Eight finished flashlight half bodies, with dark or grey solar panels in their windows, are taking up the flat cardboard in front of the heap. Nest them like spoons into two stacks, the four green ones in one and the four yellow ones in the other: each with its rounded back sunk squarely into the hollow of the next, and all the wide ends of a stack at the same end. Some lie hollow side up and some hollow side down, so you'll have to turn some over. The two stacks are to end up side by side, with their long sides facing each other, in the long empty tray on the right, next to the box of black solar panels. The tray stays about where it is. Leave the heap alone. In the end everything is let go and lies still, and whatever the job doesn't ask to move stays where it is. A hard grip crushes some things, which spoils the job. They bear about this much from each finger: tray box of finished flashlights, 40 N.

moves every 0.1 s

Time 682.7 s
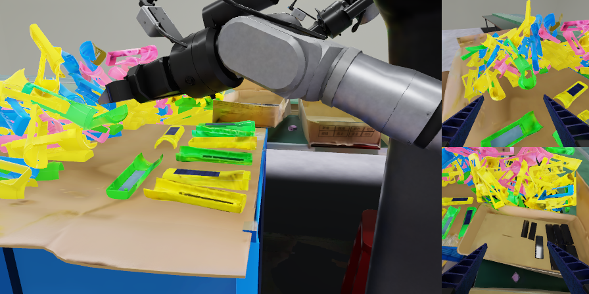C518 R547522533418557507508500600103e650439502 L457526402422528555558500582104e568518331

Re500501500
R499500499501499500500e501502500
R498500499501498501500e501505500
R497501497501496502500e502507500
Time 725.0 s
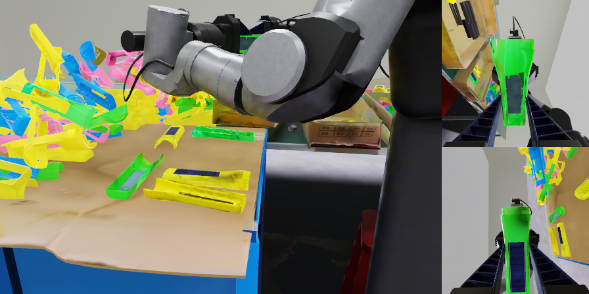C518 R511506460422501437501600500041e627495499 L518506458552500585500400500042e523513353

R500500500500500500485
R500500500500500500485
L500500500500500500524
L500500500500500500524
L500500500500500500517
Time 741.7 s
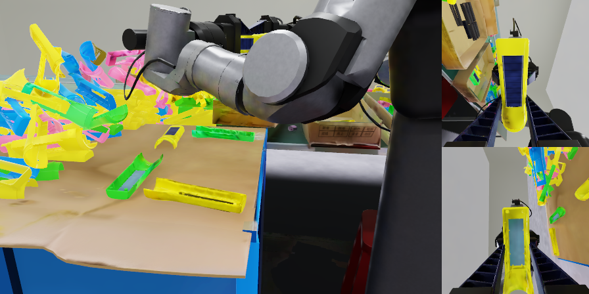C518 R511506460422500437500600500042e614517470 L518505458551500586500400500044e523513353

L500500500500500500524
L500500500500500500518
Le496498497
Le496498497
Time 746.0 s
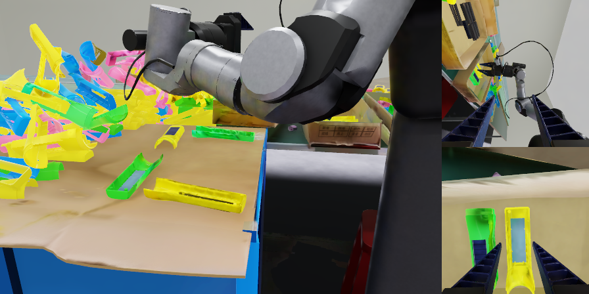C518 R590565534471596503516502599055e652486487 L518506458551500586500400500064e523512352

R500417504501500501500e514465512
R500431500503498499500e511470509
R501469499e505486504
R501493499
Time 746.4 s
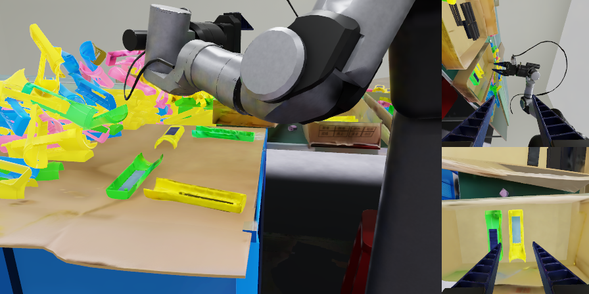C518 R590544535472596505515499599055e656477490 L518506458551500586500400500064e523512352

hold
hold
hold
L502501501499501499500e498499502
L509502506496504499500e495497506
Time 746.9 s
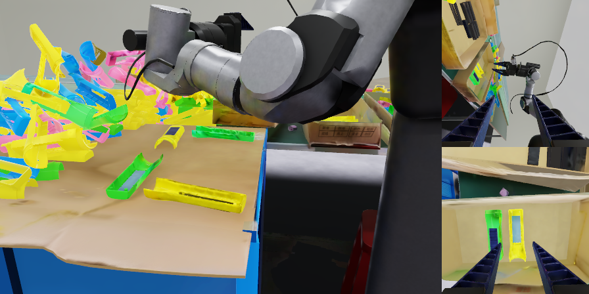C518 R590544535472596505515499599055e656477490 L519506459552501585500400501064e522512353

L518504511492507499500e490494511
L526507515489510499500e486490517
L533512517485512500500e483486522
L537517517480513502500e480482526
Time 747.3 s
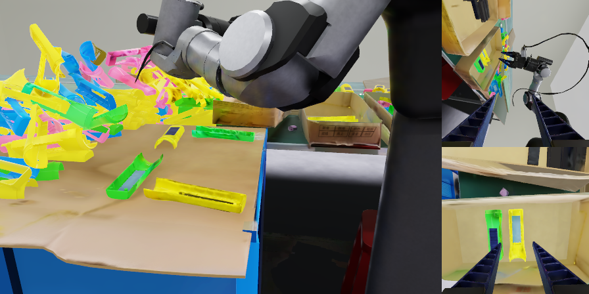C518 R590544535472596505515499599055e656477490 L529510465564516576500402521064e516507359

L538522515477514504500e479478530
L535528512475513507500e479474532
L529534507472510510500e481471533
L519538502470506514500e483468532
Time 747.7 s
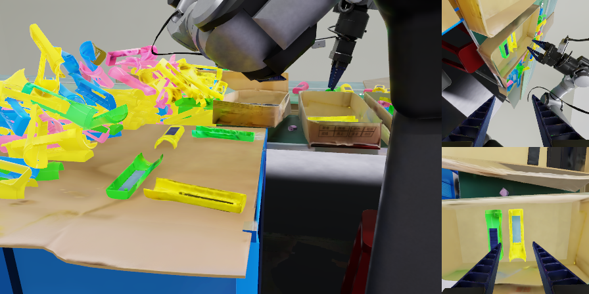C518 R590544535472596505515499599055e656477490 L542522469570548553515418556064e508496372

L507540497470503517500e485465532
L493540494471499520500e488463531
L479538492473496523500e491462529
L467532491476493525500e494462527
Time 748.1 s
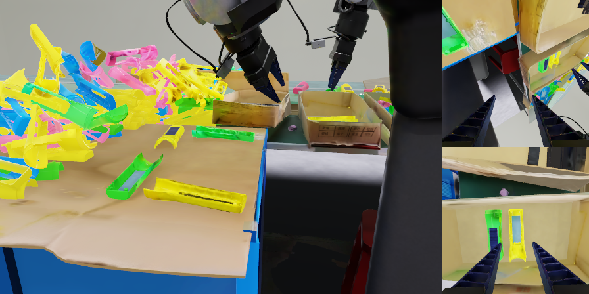C518 R590544535472596505515499599055e656477490 L536538466548583528530454584064e503481383

L456524491479490527500e497463524
L450516491483489526500e499465521
L449507493487489525500e501468518
L450501494490489523500e503472515
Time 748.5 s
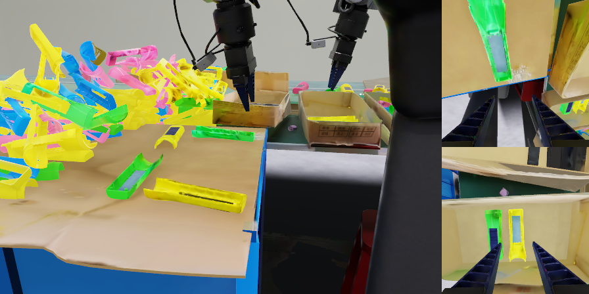C518 R590544535472596505515499599055e656477490 L516544463512599512525486596064e502468391

L458496496493491518500e503478512
L468495497495493514500e503484509
L481496499498496509500e502491505
L494499500499499503500e501496502
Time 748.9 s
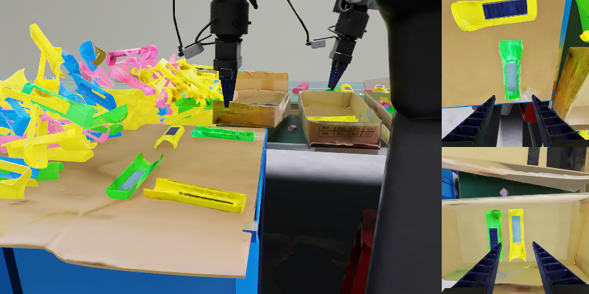C518 R590544535472596505515499599055e656477490 L505542462494600507518495598064e503462394

hold
hold
L502500501
L502500500
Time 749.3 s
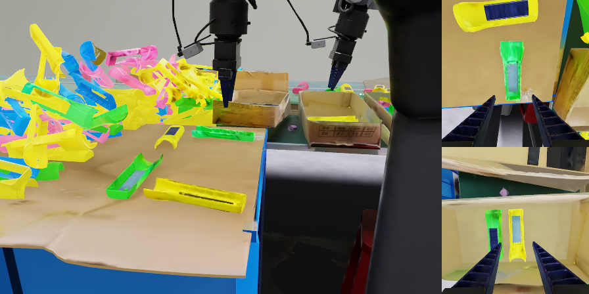C518 R590544535472596505515499599055e656477490 L504542462494600506518495598064e503462395

hold
hold
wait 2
L500521501e504511502
L500560501e513532506
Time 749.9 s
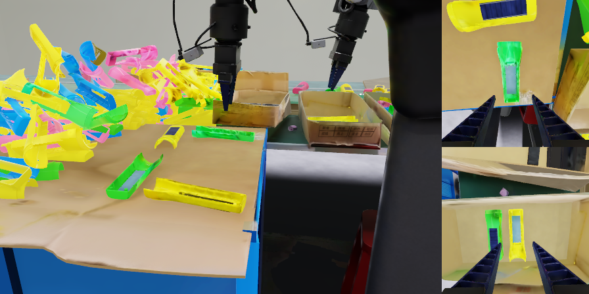C518 R590544535472596505515499599055e656477490 L504548463494600507518494598064e504464395

L502571497e517537506
L501540495e509520503
L498509499
hold
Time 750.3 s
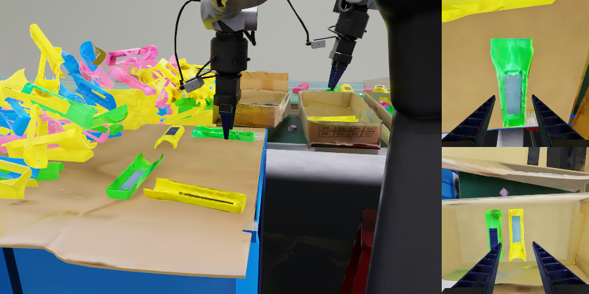C518 R590544535472596505515499599055e656477490 L505562462494600506518495598064e508472397

hold
hold
L501500500500500500461
L501500500500500500461
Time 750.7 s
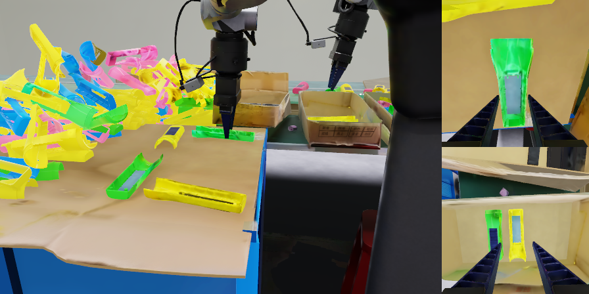C518 R590544535472596505515499599055e656477490 L505562462494600506518495598046e508472397

L500500500500500500475
L500500500500500500485
L500500500500500500485
L500500500500500500485
L500482501e494491498
L500448501e486474494
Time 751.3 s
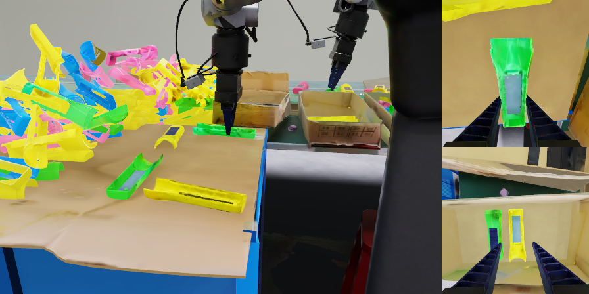C518 R590544535472596505515499599055e656477490 L505557462494600505518496598042e507470397

L498438501e484468492
L499465502e492482495
L501492500
hold
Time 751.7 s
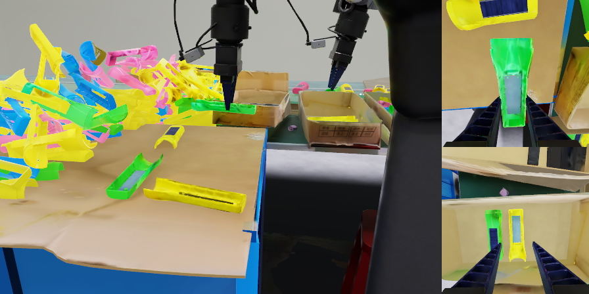C518 R590544535472596505515499599055e656477490 L505545463494600506518495598042e504463395

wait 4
L503501499501501499490e499502498
L513503500502503495490e498507496
L527505502503506489490e499513494
L541504504505509483490e499519492
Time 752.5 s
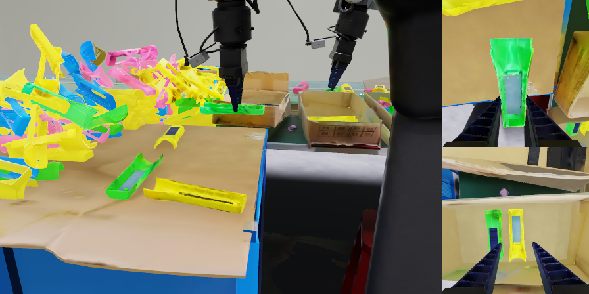C518 R590544535472596505515499599055e656477490 L512546463505599509524490597042e503467393

L550501505508511478490e499525489
L555495507512512475490e500530485
L555486509515512473490e501533482
L549477510519511473490e504535479
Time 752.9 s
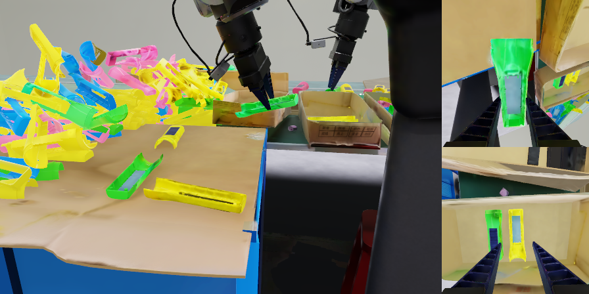C518 R590544535472596505515499599055e656477490 L534542466542588522533462587042e504479386

L541469510523509473490e506538475
L530462510527506474490e509539472
L514457509530502477490e511538470
L499456505531498480490e514536468
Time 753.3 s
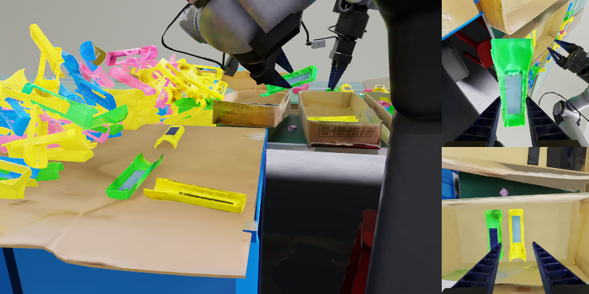C518 R590544535472596505515499599055e656477490 L545526469571554546520422560042e508494376

L485458501531494484490e517534468
L473462496530490487490e520531468
L465467491528487491490e521528468
L461475486525486494490e521524470
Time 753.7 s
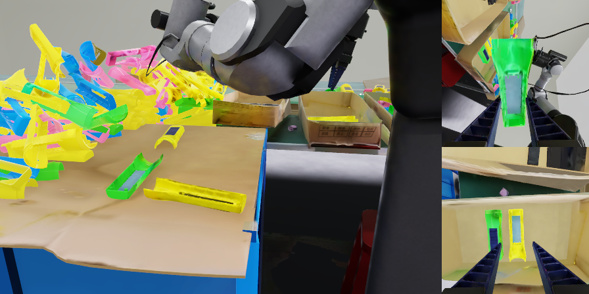C518 R590544535472596505515499599055e656477490 L534511467568517571500403523042e515506363

L461481483521486497490e521519474
L462487481517486499490e519516477
L468490482514487500490e517512480
L477494485510490500490e513508485
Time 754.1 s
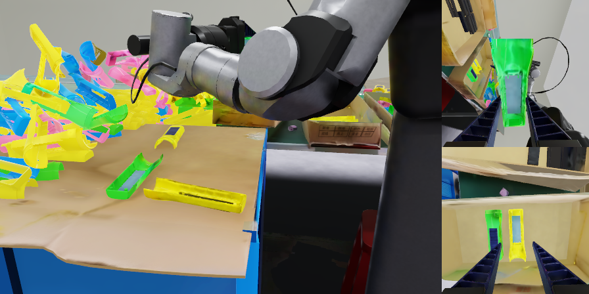C518 R590544535472596505515499599055e656477490 L520506460554498584497400499042e522512355

L486497491505494500490e507504492
L494499497e502501497
L498499500
hold
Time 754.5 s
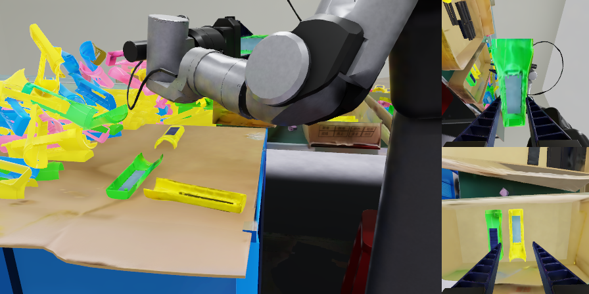C518 R590544535472596505515499599055e655478490 L518506458551495586497400496042e524513353

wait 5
R493502495497501503500e498503500
R475506480490505509500e494513498
R451508460480511517500e488525496
R427503442470514523500e481534495
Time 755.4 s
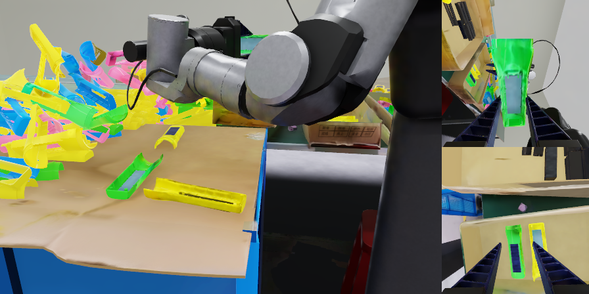C518 R576545522455589489524524594055e652484488 L518506458551495586497400496042e524513353

R411491430463514526500e473540494
R403473424457513526500e465543493
R404455422452509524500e458542492
R413440426451505522500e454538492
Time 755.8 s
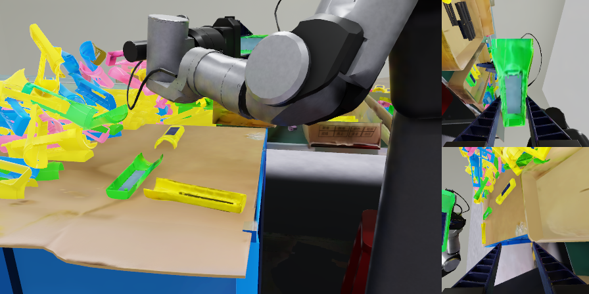C518 R537531491424546453518583553055e638501485 L518506458551495586497400496042e524513353

R428433435454501518500e455532491
R445435447460497513500e458524492
R462446461470495509500e466516494
R479467477482496506500e479509496
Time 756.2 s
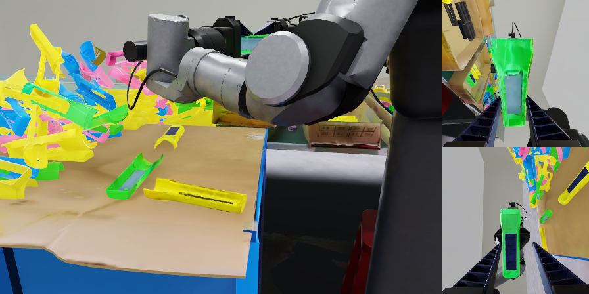C518 R517507471422504438501600505055e624510482 L518506458551495586497400496042e524513353

R492488491493498502500e491503498
R498499499
hold
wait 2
R493501491e499501498
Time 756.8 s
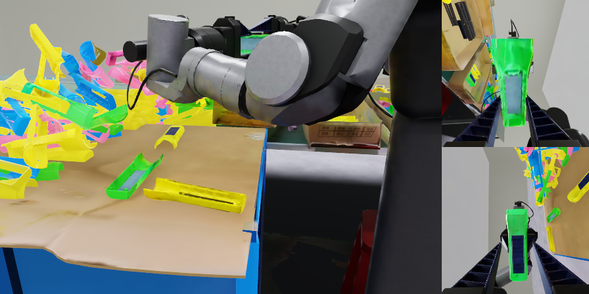C518 R516506469422501437500600501055e622511482 L518506458551495586497400496042e524513353

R483502473e498502496
R482500466e498503495
R492500479e499502497
R498500495
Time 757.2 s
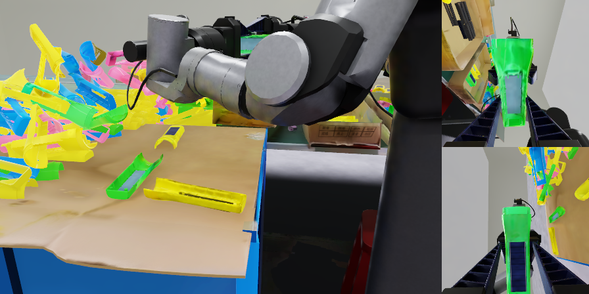C518 R511506461423501437500600501055e621511481 L518506458551495586497400496042e524513353

hold
hold
hold
R500500499499500499469
R500500499499500499469
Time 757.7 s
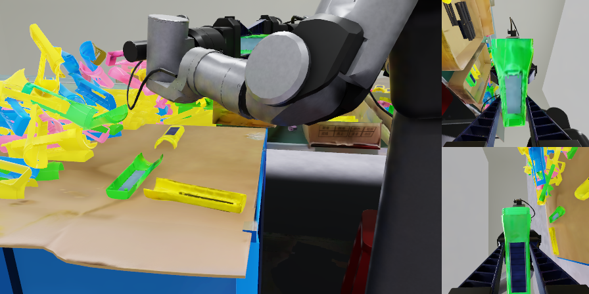C518 R511506461422501437501600500042e621511481 L518505458551495586497400496042e524513353

R500500500500500500481
R500500500500500500485
R500500500500500500485
R500500500500500500485
L500500500500500500524
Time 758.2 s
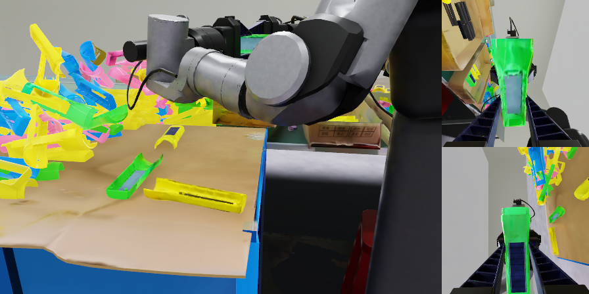C518 R511506461422501437501600500040e621511481 L518505458551495586497400496044e524513353

L500500500500500500524
L500500500500500500517
hold
hold
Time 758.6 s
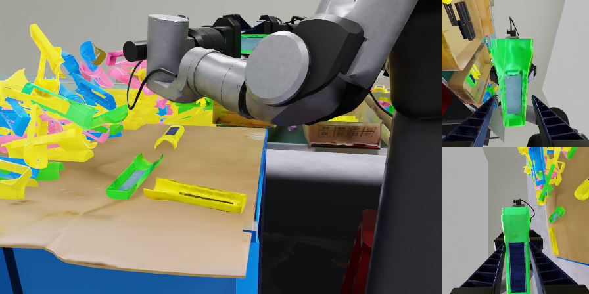C518 R511506461422501437501600500040e622511481 L518505458551495586497400496064e524513353

hold
R504503504503501500490e505499500
R516511514511502499490e516494502
R533522528521504497490e530488503
R550531540531504494490e542480504
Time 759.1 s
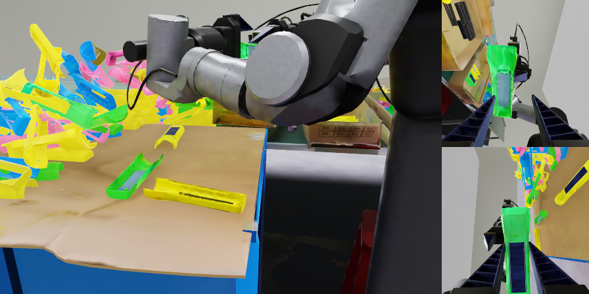C518 R520513468421517441504597522040e630507482 L518505458551495586497400496064e524513353

R565536548538502489490e549472504
R576535553544499485490e552464504
R584530554547495482490e551456502
R588521554546492478490e546451501
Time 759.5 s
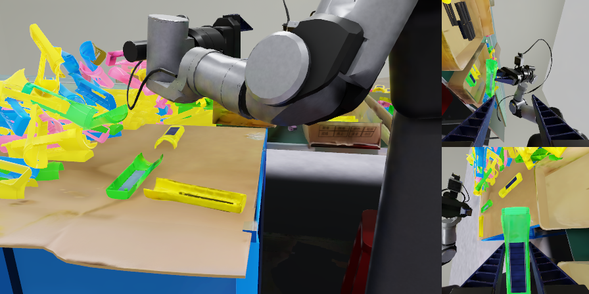C518 R552527490433565465520562576040e649492483 L518505458551495586497400496064e524513353

R587511552543490475490e539450501
R579500546538488475490e530451501
R565491538531488478490e522457501
R547488529524490482490e514467500
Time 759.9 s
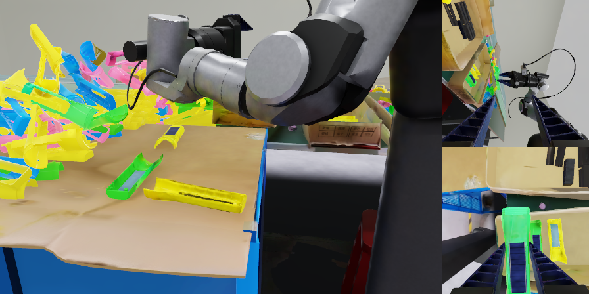C518 R582527508463593498517510598040e661475484 L518505458551495586497400496064e524513353

R528491517514494489490e507480500
R511496506505498496490e503492499
R503499502
hold
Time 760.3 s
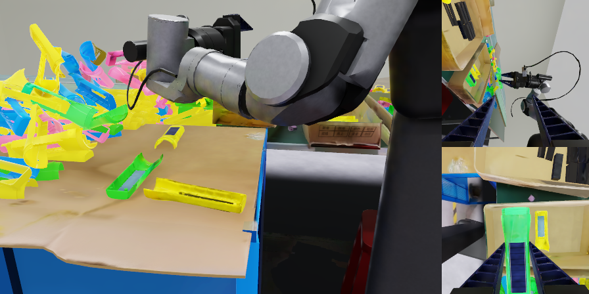C518 R586525511468595504514501599040e662471484 L518505458551495586497400496064e524513353

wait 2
R500504504e500503499
R498516511500502502490e499510496
R496534517499504504490e497519492
R498552518499504503490e495526489
